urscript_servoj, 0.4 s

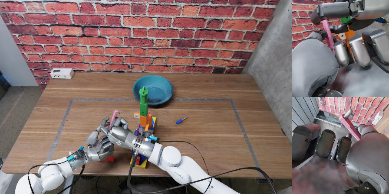R joints -42 -34 -52 -114 -147 -7 -18, 474 163 253, 91 40 -6, 32 -79 -52, 23, tips -18 -139 246, -16 -170 246, -3 -137 150, 18 -140 143, 34 -151 127. L joints 78 31 -11 -106 -125 56 21, 464 170 225, 61 -45 65, 6 -79 -61, 10, tips -41 156 233, -41 173 233, -19 146 142, 0 150 131, 19 159 122. Camera 41 8 890, 66 1 -75, 2 -100 0
servoj([-0.7374, -0.5888, -0.9162, -1.9909, -2.5670, -0.1248, -0.3165]) # right
rq_move(192) # right
set_thumb([-0.018, -0.139, 0.246]) # right
set_index([-0.016, -0.170, 0.246]) # right
set_middle([-0.003, -0.137, 0.150]) # right
set_ring([0.018, -0.140, 0.143]) # right
set_little([0.034, -0.151, 0.127]) # right
servoj([1.3641, 0.5487, -0.1949, -1.8559, -2.1765, 0.9801, 0.3618]) # left
rq_move(227) # left
set_thumb([-0.041, 0.156, 0.233]) # left
set_index([-0.041, 0.173, 0.233]) # left
set_middle([-0.019, 0.146, 0.142]) # left
set_ring([0.000, 0.150, 0.131]) # left
set_little([0.019, 0.159, 0.122]) # left

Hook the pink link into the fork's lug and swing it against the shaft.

servoj([-0.8454, -0.7201, -0.8935, -2.1360, -2.5167, -0.1707, -0.2903]) # right
rq_move(124) # right
set_thumb([-0.021, -0.134, 0.248]) # right
set_index([-0.018, -0.177, 0.249]) # right
servoj([1.3641, 0.5487, -0.1964, -1.8561, -2.1769, 0.9767, 0.3618]) # left
rq_move(255) # left
set_thumb([-0.041, 0.155, 0.234]) # left
set_index([-0.041, 0.174, 0.233]) # left
